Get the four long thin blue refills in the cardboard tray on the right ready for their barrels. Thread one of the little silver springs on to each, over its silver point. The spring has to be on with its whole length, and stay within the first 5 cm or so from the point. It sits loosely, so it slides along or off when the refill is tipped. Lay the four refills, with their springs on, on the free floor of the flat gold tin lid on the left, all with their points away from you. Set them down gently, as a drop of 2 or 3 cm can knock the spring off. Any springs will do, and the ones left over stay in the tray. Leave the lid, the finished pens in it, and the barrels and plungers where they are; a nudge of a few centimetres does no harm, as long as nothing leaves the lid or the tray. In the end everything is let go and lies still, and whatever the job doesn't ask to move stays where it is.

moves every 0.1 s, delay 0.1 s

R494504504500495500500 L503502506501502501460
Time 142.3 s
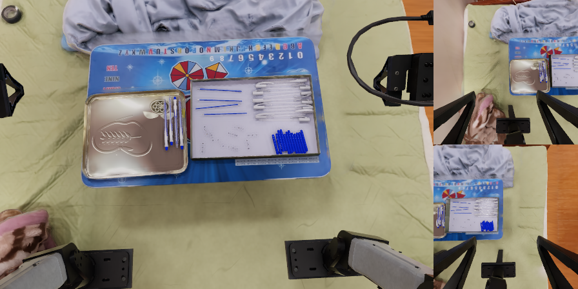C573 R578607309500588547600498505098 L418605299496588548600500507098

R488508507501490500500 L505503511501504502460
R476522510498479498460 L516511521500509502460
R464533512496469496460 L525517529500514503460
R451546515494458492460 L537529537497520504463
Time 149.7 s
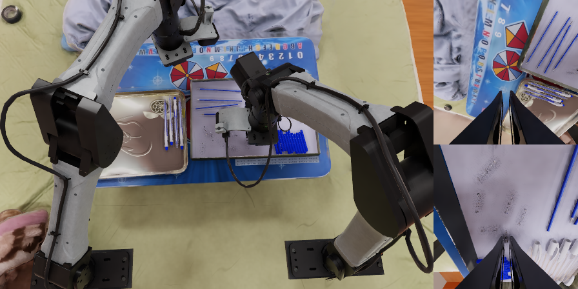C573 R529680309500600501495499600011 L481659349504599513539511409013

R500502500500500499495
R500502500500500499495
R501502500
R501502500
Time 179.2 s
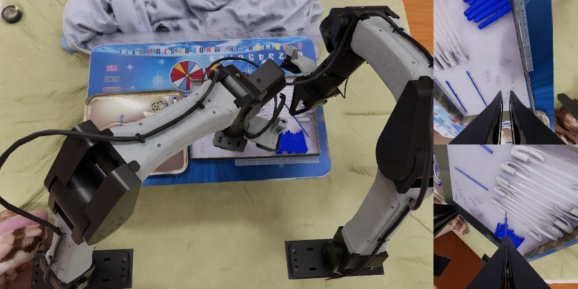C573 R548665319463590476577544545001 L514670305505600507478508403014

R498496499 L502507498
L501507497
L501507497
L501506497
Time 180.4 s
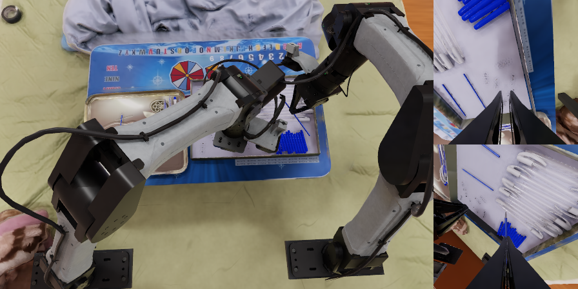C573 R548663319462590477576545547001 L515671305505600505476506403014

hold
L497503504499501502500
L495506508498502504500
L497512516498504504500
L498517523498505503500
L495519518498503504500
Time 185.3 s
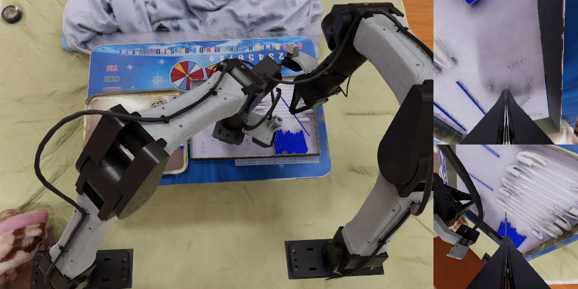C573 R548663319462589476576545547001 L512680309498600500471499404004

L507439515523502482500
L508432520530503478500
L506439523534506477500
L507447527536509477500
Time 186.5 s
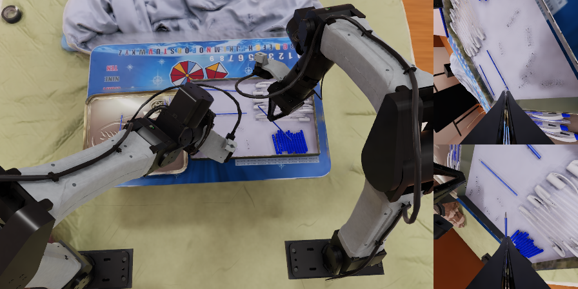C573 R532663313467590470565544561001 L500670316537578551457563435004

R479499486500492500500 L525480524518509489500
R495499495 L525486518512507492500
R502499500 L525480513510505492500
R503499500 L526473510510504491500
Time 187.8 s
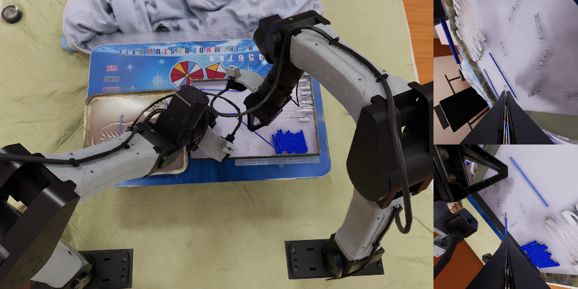C573 R524663308471590466558544568001 L504672320543571555453570446004

L513475509506501492500
L508483505504500494500
L504488503503500496500
L502492501
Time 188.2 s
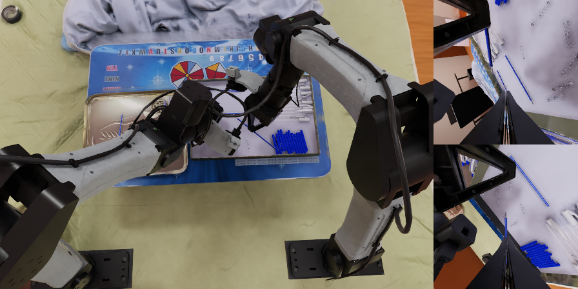C573 R524663307471590466558545568001 L507667323548566558457576450004

L500495500
hold
L499502498
L498504498
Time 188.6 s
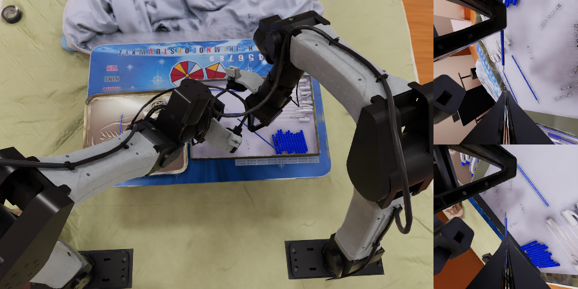C573 R524663307471590466558545568001 L508665323550563560459578452004

L498504498
L498504498
L498504499
L498504498
L498504498
L498504498
L498503499
hold
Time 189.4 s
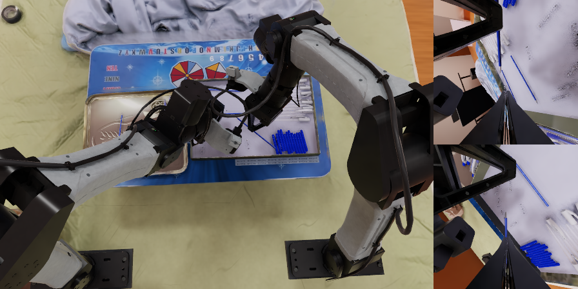C573 R524663307471590466558544568001 L508665323549563560459577452004

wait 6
L501500498
L502499497
L504498495
L504497495
L504495495
L503493496
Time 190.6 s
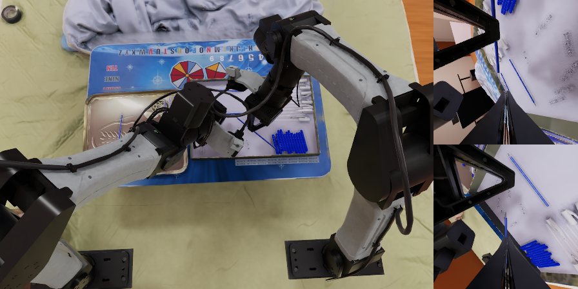C573 R524663307471590466558544568001 L509666321550564558458577452004

L503493497
L503493498
L502494499
L502494500
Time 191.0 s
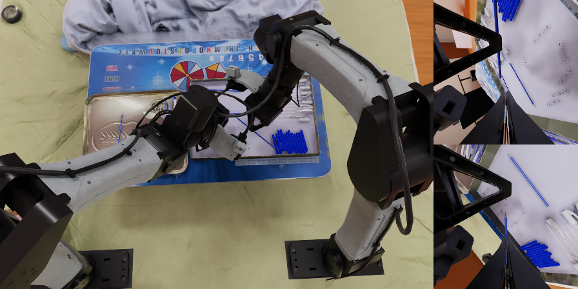C573 R524663307471590466558544568001 L511665319550564558458577451004

L501494502
L500493503
L500493504
L500493504
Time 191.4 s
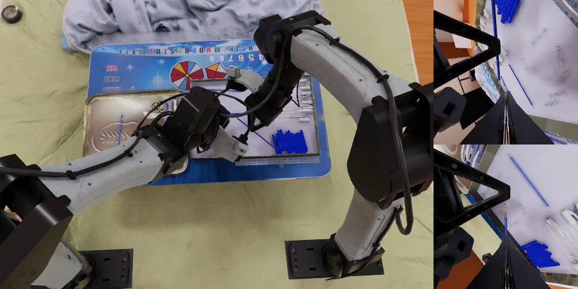C573 R524663307471590466558544568001 L511665318550565558458576451004

L500493504
L501493504
L502494503
L502495503
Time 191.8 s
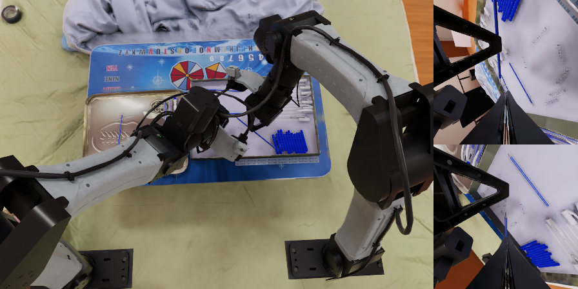C573 R524663307471590466558544568001 L511664319549565559458576451004

L502496502
L501498501
hold
hold
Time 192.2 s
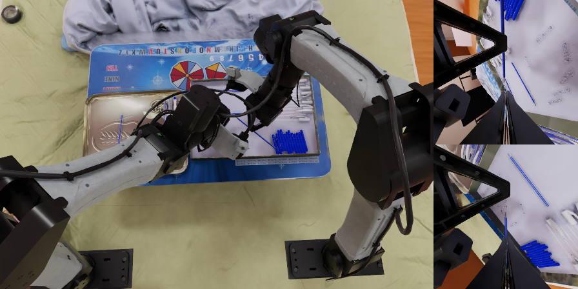C573 R524663307471590466558544568001 L511663319549564559459577451004

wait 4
L506500495
L511500490
L510500491
L505500496
hold
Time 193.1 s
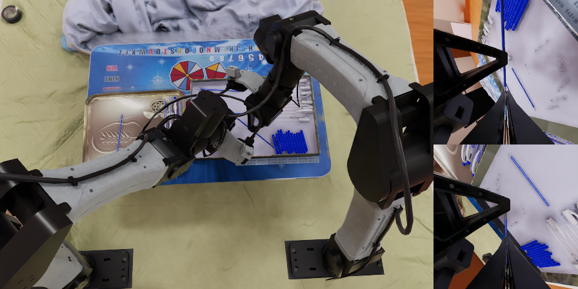C573 R524663307471589466558545568001 L514663317550564559458577452004

L499501501
L498501501
L498501502
L498501501
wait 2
L502501498
L504501496
L506501494
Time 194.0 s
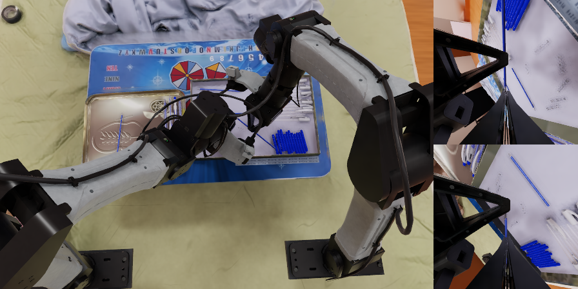C573 R524663307471589466558545568001 L514663317549564559459577451004

L508501493
L508501493
L506501494
L504501496
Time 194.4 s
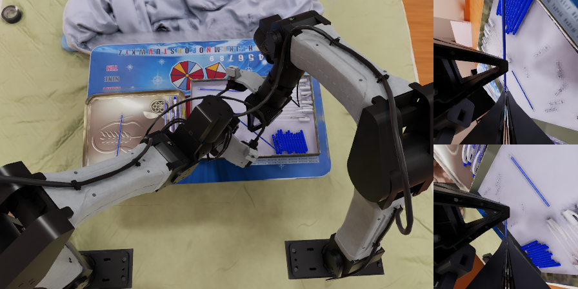C573 R523663307471589466558545568001 L516663315549564560459577452004

L503501497
L503501497
L503501497
L503501497
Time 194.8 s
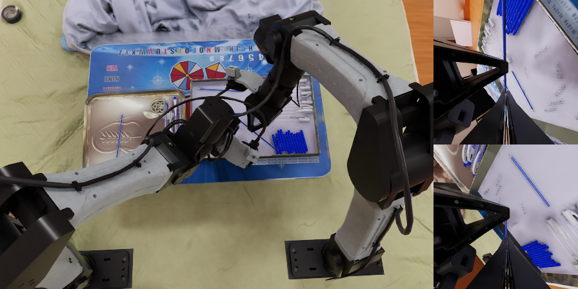C573 R524663307471589466558545568001 L516663315548564560459577451004

L503501498
L503501498
L503501498
L502501498
L502501499
L502501499
L502501499
L502501499
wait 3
L501501500499501500515
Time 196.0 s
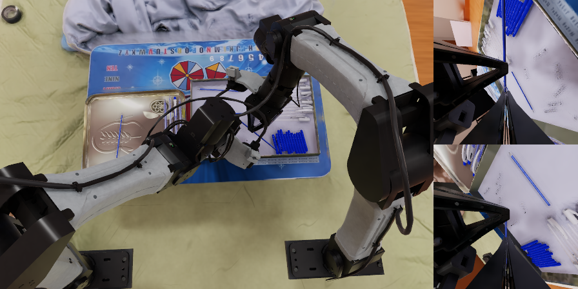C573 R524663307471589466558545568001 L516663315548564560459577451004

L501501500499501500515
L500502500500500501509
R500499496 L495505502
R500499495 L494506502500498502500
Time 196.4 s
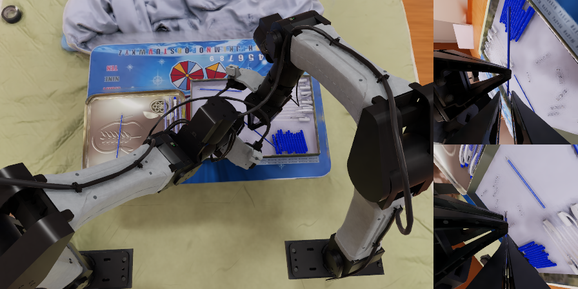C573 R524664309471590468558543569001 L518662314551563559459578452018

R500498495 L494506502500498502500
R500498495 L490505498499498503500
R500499495 L487505494498498505500
R500499496 L478504489497496507500
R499499497 L470500485497495509500
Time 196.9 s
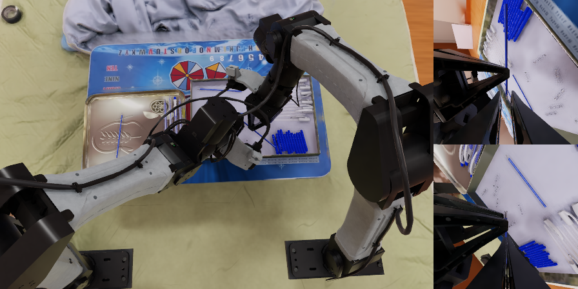C573 R524664308472590467558543569001 L517663313549565558457576451018

R499499498 L456498484495490511500
R499499499 L447497484494485512500
R485496518512501512500 L432502483489478514500
R472492536524501523500 L419509479484473517500
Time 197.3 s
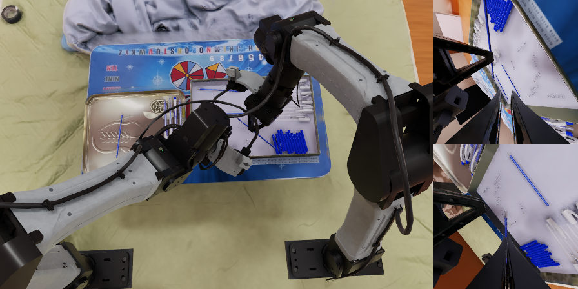C573 R524663307471590466558544568001 L508662309539571558456570444018

R462477551542503533500 L407509477479466516500
R456461561556504538500 L399507475476461514500
R456450555561512535500 L396504475473456510500
R455443553563520531500 L397500475472453505500
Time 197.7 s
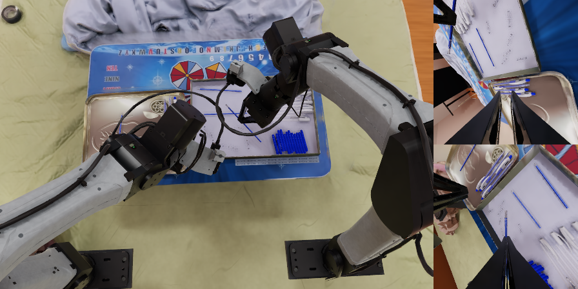C573 R517660313447585495550536578001 L484663304513585551470552420018

R453462534546531522500 L399496478472450500500
R451481519532539516500 L402492480473450496500
R443492513518543510500 L407492481475452493500
R440492519511545507500 L411493482476454490500
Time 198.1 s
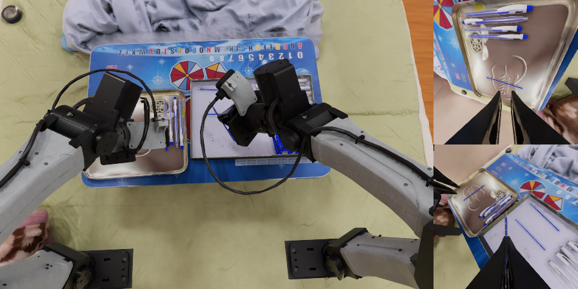C573 R504659310438572533561518577001 L450662302491595529519530407018

R439499516502541499500 L420496482478460489500
R441512504492537493500 L428500484479464488500
R443514496479533491500 L443501485483472489500
R445516488467532490500 L453500489487478490500
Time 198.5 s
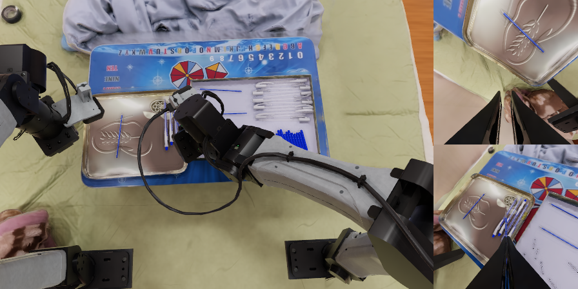C573 R481663306454577543580516557001 L421661300492599509564512424018

R448513493458531494500 L470499490491486492500
R449513494453531498500 L481499492494491494500
R459518504457527502500 L494499491496497495500
R465521514463523505500 L501498491496500496500
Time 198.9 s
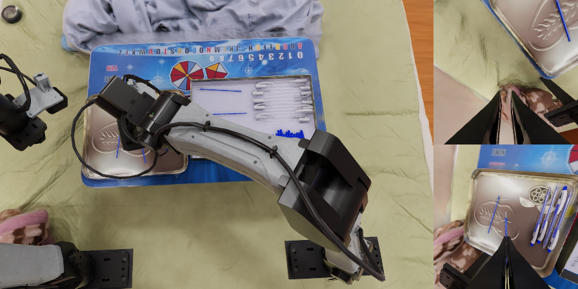C573 R456664305465592517592531523001 L408661300496600502578504438018

R481526520476518504500 L503498491496501497500
R488526522487513503500 L504498491496501497500
R495522511494507501500 L503499492497501497500
R494516507498504500500 L503499492497501497500
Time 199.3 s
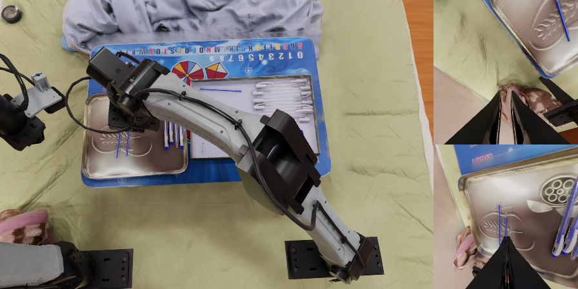C573 R454671311465594503594535502001 L408661300497600502578503438018

R492510505 L503499493497500498500
R492508506 L502499495
R491507507503501501500 L501499497
R491507508503501501500
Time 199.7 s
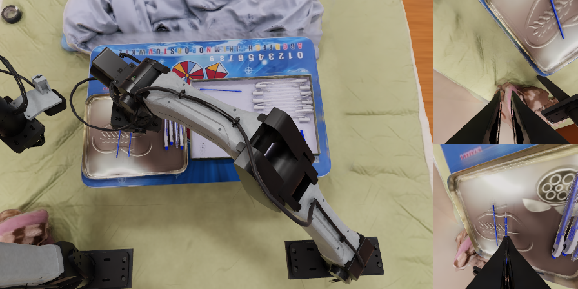C573 R454672310466594500594534499001 L409661298499600499578500437018

R491507508503501501500
R491507508503501501500
R493506507503501501500
R495503506503501501500
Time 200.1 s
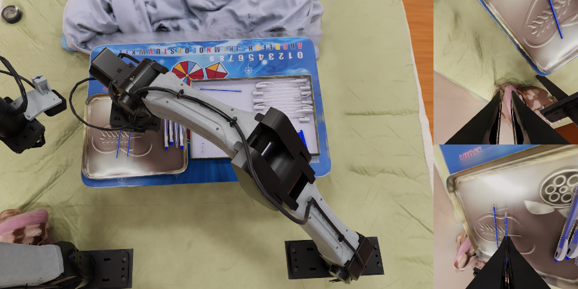C573 R453674311466594500594534499001 L409661298499600499578500437018

R495499504503501501500
R497498503
R498499502
hold
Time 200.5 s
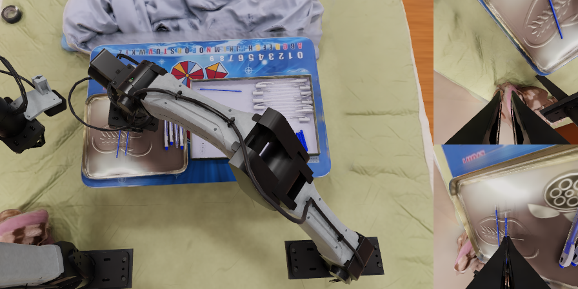C573 R452674312465594502594535499001 L409661298499600499578500437018

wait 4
R501503499
R502506499499500499500
R503512498498500498500
R504517497497500497500
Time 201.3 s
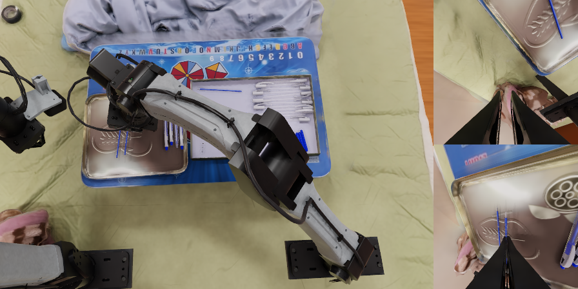C573 R452674312465594503594535499001 L409661298499600499578500437018

R504519497497500497500
R504517497497500497500
R503511498
R502507498
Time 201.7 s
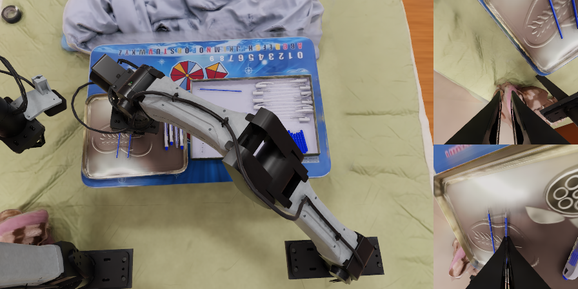C573 R453679312468595501595532498001 L409661298499600499578500437018

R502503499
R502503499
R502503499499500499514
R502503499499500499509
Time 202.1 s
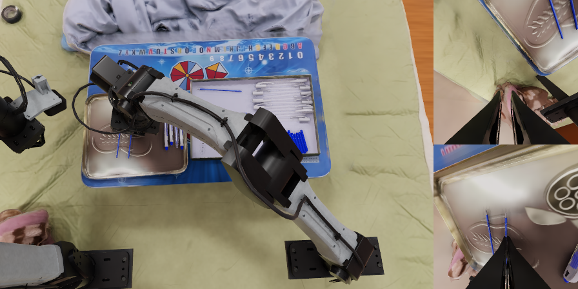C573 R452680312468595501595532498004 L409661298499600499578500437018

R503503498
R504504498
R504504498
R503504498
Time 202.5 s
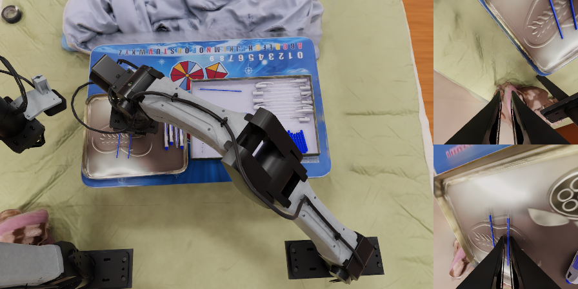C573 R452679312467594502594533498011 L409661298499600499578500437018

R504504498
R503503498
R503503498
R504495498500500500500
R504488498
R506478494500500501500
R509467491499499501500
R524462488497493498500
R534456488496487497500
R550457497498473494500
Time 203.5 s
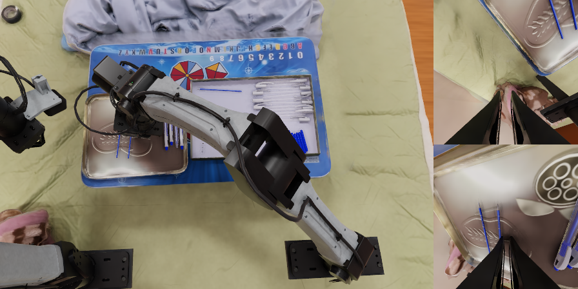C573 R457678309472596497596528499011 L409661298499600499578500437018

R565462508500462491500
R570467526506448490500
R569470539511437491500
R559476553519428493500
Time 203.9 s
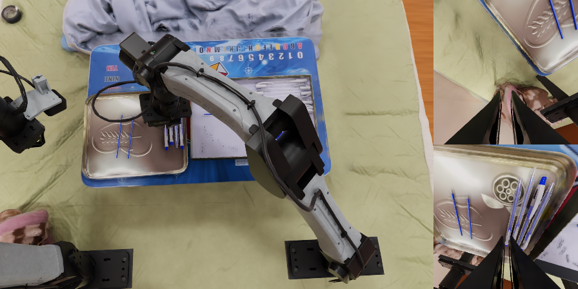C573 R475671314485598489594517530011 L409661298499600499578500437018

R552488560523424493500
R546498557522426493500
R540500555521429495500
R532502543516439497500
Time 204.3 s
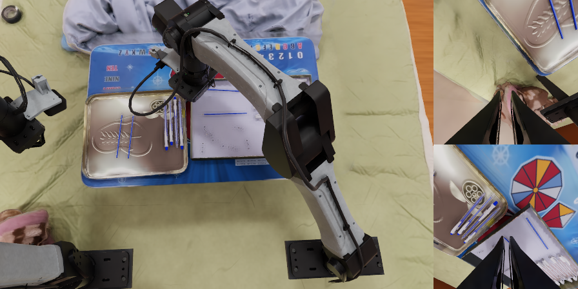C573 R493669332495600501556502583011 L409661298499600499578500437018

R527505531512447498500
R514500519509462500500
R505495513507474502500
R496485510507485504500
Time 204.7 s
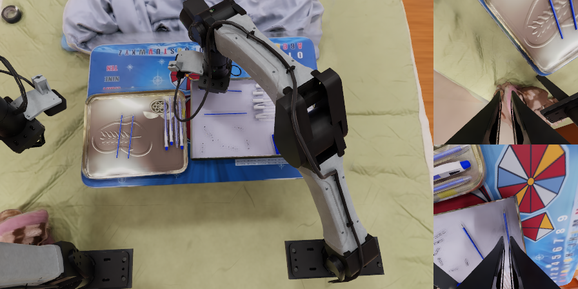C573 R504677339499600503514497599011 L409661298499600499578500437018

R493482508506491504500
R494481506506495504500
R495481505505497504500
R494481505505497504500
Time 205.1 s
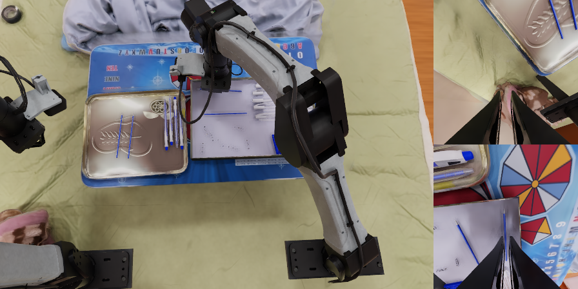C573 R504678340499600504506496600011 L409661298499600499578500437018

R494480505505498504500
R494480505505498504500
R495482504504499504500
R496489502502499503500
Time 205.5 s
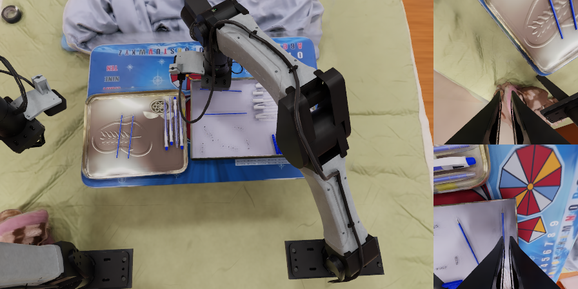C573 R503675341497600507504493600011 L409661298499600499578500437018

R498498500
R499504498
R499505498
R499505499
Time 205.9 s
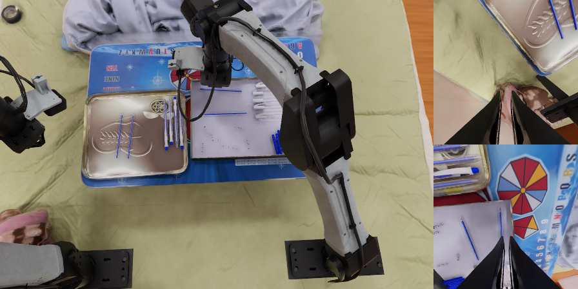C573 R503672342495599509504491600011 L409661298499600499578500437018

R500505499
R500504499
R501504499
R501504500
